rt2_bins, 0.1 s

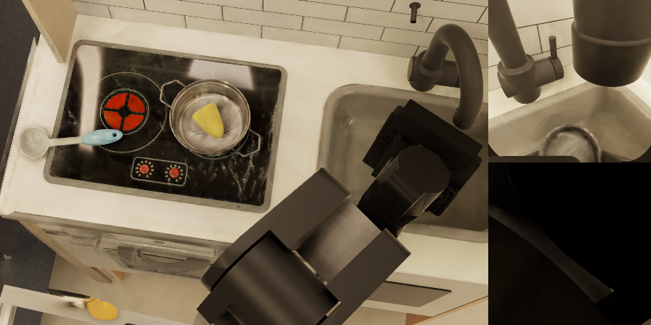R 416 -301 -30, 79 -43 -44, -47 -88 1, 62. Camera 98 -115 876, 29 4 -96, 14 -99 0

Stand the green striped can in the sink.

0 128 128 128 128 128 128 86
